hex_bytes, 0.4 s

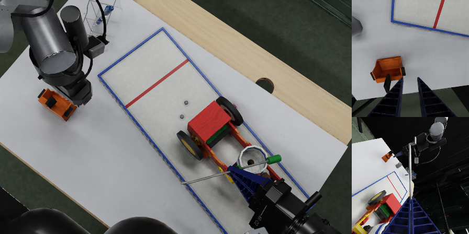R 105 933 127, -75 20 63, 20 -84 51, 4. L -229 1088 311, 3 99 -11, 77 -9 -63, 29. Camera 1197, 0 97 24, 100 0 0

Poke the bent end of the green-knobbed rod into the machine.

7E77AD81E7A6721A82FFF6CB5D27538CB5D06E0B69
